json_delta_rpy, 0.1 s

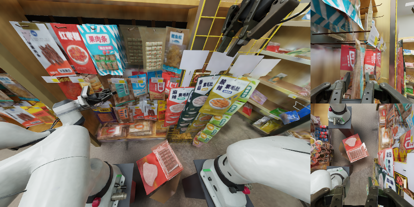R 214 -152 1161, -1 17 -99, 100 4 0, 40. L 485 335 820, 34 -92 20, -94 -34 4, 34. Camera -61 72 1217, 72 -6 -70, -5 -100 3

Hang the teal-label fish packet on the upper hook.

{"right": {"grip": 0.46}, "left": {"position": {"x": -7.2, "y": 12.1, "z": -0.2}, "rotation": {"roll": 0.0, "pitch": 0.0, "yaw": 0.8}}}
